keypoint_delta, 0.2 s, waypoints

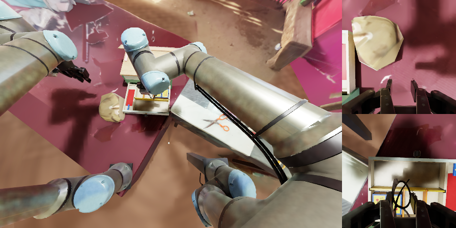R -101 515 292, 0 100 0, -100 0 3, 38. L -500 492 361, 0 100 0, -100 0 4, 38. Camera 680, 2 95 30, 100 -2 0

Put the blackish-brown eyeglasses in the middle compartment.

R453540531462500501538500499 L500500500504500500495500500
